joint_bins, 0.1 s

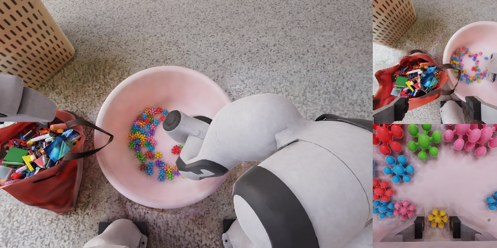R joints 10 23 16 -145 -40 141 33, 331 -86 22, -14 -41 -90, 96 -27 -3, 34. L joints 7 -39 9 -139 7 101 58, 330 341 442, 0 2 -100, -1 -100 -2, 77. Camera 190 -10 871, 27 -1 -96, -2 -100 0

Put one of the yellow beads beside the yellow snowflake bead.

127 128 129 128 127 128 129 118 128 128 128 128 128 128 128 253
